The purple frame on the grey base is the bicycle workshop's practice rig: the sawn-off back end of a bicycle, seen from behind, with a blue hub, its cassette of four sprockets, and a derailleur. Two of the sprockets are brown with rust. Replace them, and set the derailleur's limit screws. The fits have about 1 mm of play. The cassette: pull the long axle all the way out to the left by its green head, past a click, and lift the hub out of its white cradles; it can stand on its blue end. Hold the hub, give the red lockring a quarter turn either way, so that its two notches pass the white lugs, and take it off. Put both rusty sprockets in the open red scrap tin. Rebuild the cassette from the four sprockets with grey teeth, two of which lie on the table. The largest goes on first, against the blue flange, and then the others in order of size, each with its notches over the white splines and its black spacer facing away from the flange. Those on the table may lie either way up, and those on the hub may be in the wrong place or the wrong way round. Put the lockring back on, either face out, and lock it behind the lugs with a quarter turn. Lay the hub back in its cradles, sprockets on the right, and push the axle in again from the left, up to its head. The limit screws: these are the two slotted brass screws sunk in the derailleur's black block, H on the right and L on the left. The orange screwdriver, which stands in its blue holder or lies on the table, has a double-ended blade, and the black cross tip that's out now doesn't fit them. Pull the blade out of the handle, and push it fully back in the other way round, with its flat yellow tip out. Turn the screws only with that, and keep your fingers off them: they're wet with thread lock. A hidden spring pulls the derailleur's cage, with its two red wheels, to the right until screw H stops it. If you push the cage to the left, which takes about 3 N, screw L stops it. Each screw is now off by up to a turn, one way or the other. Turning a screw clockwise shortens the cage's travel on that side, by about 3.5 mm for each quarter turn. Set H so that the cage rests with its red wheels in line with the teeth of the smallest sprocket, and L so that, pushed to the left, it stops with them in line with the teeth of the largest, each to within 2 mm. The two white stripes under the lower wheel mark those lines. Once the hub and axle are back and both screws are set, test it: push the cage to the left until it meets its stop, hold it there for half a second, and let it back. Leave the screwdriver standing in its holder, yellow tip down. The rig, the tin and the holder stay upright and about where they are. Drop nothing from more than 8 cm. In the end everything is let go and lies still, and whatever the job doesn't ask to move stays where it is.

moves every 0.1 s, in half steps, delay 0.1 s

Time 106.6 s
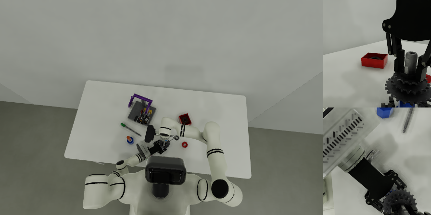C569 R511802306500600500518500598037e562716297 L513818308578534553556500417043e434752231

hold
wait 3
R500486500
R500474500
R502444502
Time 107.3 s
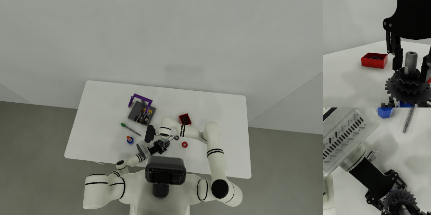C569 R510800306500600500518500598037e562714298 L513818308578534553556500417043e434752231

R504424504500502500500
R521442509502516500500
R539466510502528500500
R569514514500544500500
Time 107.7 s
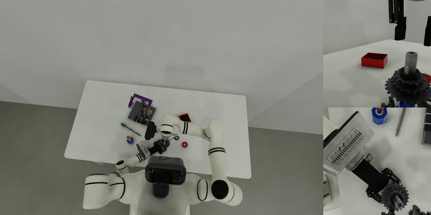C569 R514789307500600500528500596037e567711299 L513818308578534553556500417043e434752231

R589550519500558500500
R599568518498562498500
R595568515498562500500
R571552512500546500500
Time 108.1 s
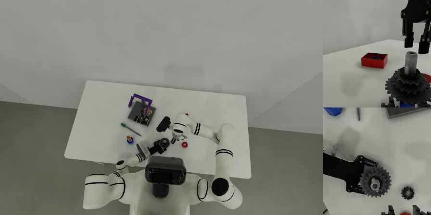C569 R532801311499600500566500575037e580717295 L513818308578534553556500417043e434752231

R550536507500530498500
R520516503500514500500
R510504501
hold
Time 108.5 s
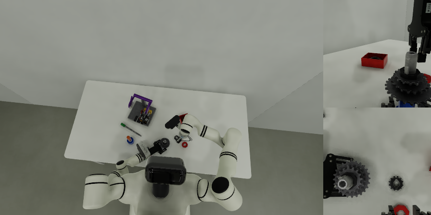C569 R538805311500600500575500566037e586720292 L513818308578534553556500417043e434752231

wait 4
R496508506
R491516511
R479534519
R472548528
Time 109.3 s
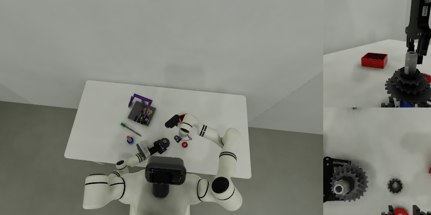C569 R536809314500600500575500566037e583721292 L513818308578534553556500417043e434752231

R473550526
R477548521
R487540511
R492534502
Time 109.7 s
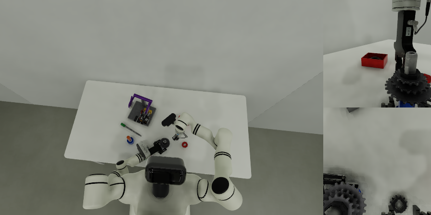C569 R532818319500600500575500566037e577725292 L513818308578534553556500417043e434752231

R498524498
R498516496
R500508498
hold
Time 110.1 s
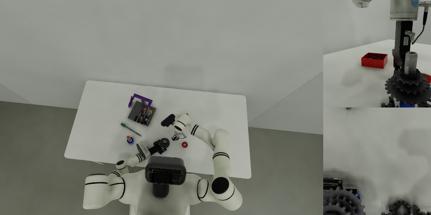C569 R532821319500600500575500566037e575726291 L513818308578534553556500417043e434752231

R500502498498500500462
R500502498500500500462
R498500498500500500473
R498500498500498500473
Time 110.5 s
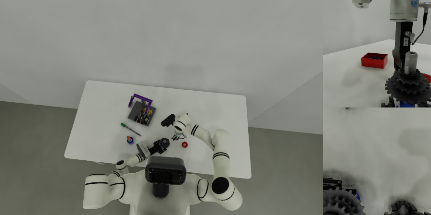C569 R532821319500600500576500566027e575726291 L513818308578534553556500417043e434752231

R500500500500500500473
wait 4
R500486500
R500472500
R494442496500488500490
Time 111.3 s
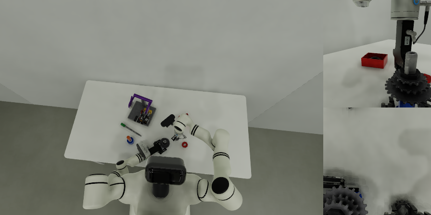C569 R532819318500600500575500566028e575725292 L513818308578534553556500417043e434752231

R487420487500478500490
R474406473500458500490
R468402462502440500490
R460404458502436500490
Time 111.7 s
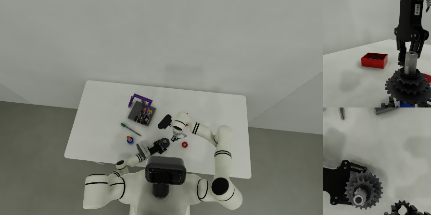C569 R527801312500600499553501585028e575718295 L513818308578534553556500417043e434752231

R462410458502436500490
R470434470502452500490
R481456481500470500490
R494478492500486500490
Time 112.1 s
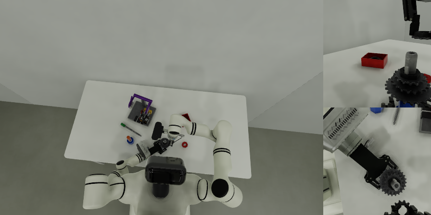C569 R520788304500600499520501598028e572711299 L513818308578534553556500417043e434752231

R498492500
R502498502
hold
R502498504
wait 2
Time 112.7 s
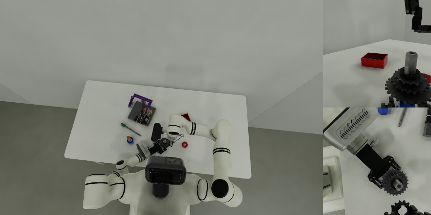C569 R520787304500600500518500598028e571710299 L513818308578534553556500417043e434752231

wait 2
R492502502
R486504503
R470512502
R458516504
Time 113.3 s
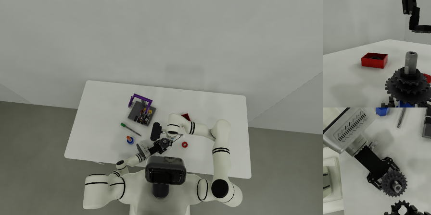C569 R518787305500600500519500598028e569710299 L513818308578534553556500417043e434752231

R460518504
R466520504
R480518501
R490514499
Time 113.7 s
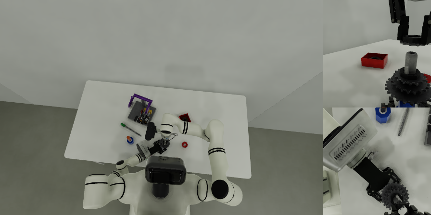C569 R511791306500600500519500598028e563711299 L513818308578534553556500417043e434752231

R498508500
R498504498
hold
hold
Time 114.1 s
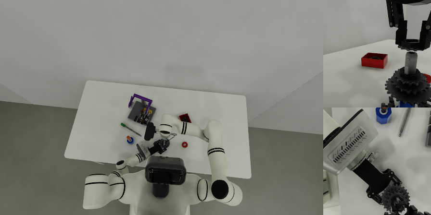C569 R511791307500600500518500598028e562712299 L513818308578534553556500417043e434752231

R500508498
R500514498
R500514498
R498514498
R498514500
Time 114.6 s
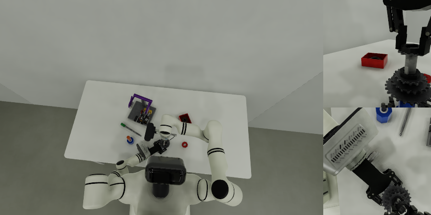C569 R511793306500600500518500598028e562712299 L513818308578534553556500417043e434752231

R500512498
R500514498
R500516498
R500512500
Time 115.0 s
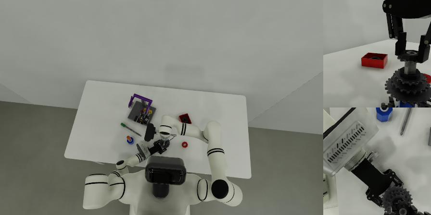C569 R511796306500600500518500598028e562714298 L513818308578534553556500417043e434752231

R500512500
R500516500
R500514498
R500510498
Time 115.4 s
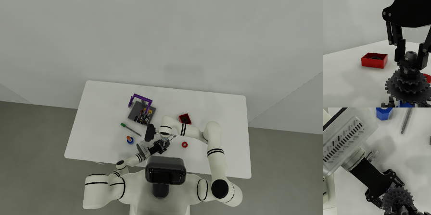C569 R511799307500600500518500598028e562715298 L513818308578534553556500417043e434752231

R498508498
R500506500
hold
hold
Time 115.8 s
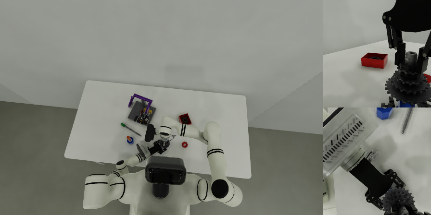C569 R511799306500600500518500598028e562716297 L513818308578534553556500417043e434752231

hold
R500502500500498500514
R500502500500498500511
R500500498500500500509
hold
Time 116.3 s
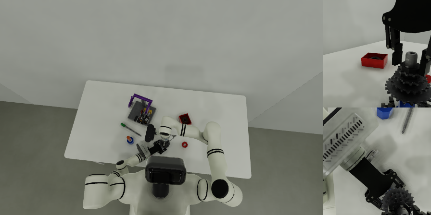C569 R511800307500600500518500598037e562716297 L513818308578534553556500417043e434752231

hold
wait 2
R500488500
R500476500
R500450504
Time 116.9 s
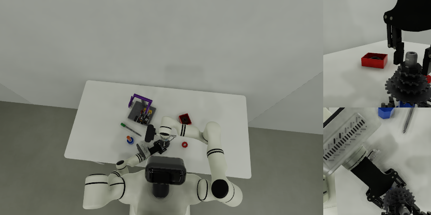C569 R511798306500600499517501598037e563714298 L513818308578534553556500417043e434752231

R504432504502498500500
R527448508502484500500
R549474511500474500500
R583510515500464500512
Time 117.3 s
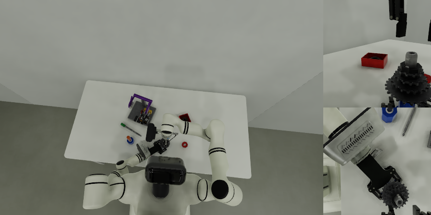C569 R514789306500600500509500600037e566710299 L513818308578534553556500417043e434752231

R601536516500452500512
R615552515500450498508
R613554516500450500500
R609552516500454500500
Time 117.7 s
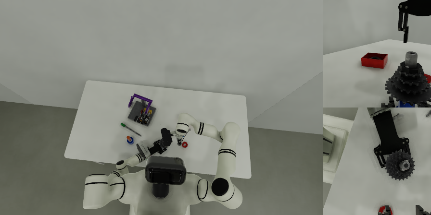C569 R534796309500600500471500596049e583712296 L513818308578534553556500417043e434752231

R603548514500458500500
R575534510500470500500
R552522507500484500500
R522510507502492500500
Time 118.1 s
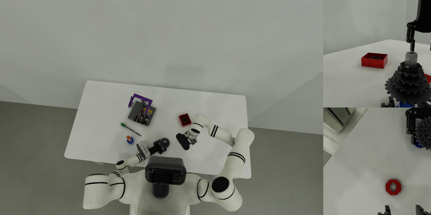C569 R552805312500600499444500583049e597713289 L513818308578534553556500417043e434752231

R510504503
hold
hold
hold
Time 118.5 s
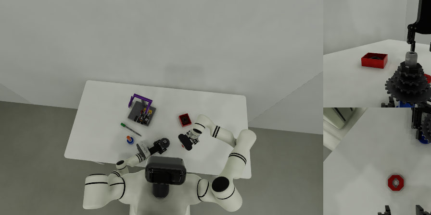C569 R553805312500600500443500582049e598714288 L513818308578534553556500417043e434752231

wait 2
R496508496
R490516493
R475536481
R467550476
R468554474498502502500
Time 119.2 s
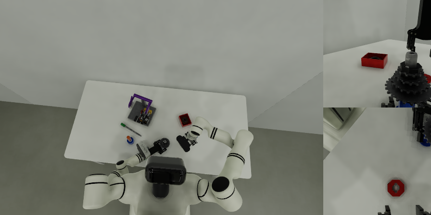C569 R549811309501600501444500583049e596717288 L513818308578534553556500417043e434752231

R473550478
R485542485
R491536490
R498524498
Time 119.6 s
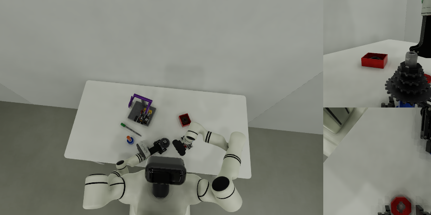C569 R546820307500600500444500583049e593723287 L513818308578534553556500417043e434752231

R498516498
R500508500
R500504498
R500502498500500500460
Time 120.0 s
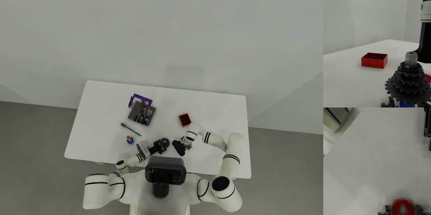C569 R546822307500600500444500583049e592724286 L513818308578534553556500417043e434752231

R500500498500500500460
R500500498500500500462
R500500500498500500463
R500500500498500498463
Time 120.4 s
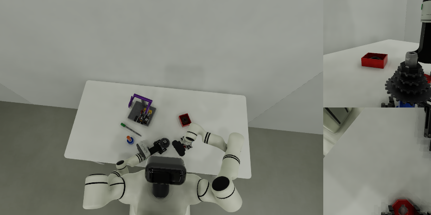C569 R546822306500600500444500583038e592724286 L513818308578534553556500417043e434752231

hold
hold
hold
hold
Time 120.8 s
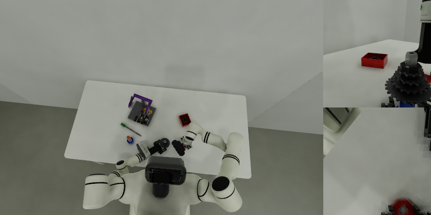C569 R546822306500600500444501583038e591724287 L513818308578534553556500417043e434752231

R500488500
R500476500
R492452502502508502490
R484434501502516500490
R462424500502530500490
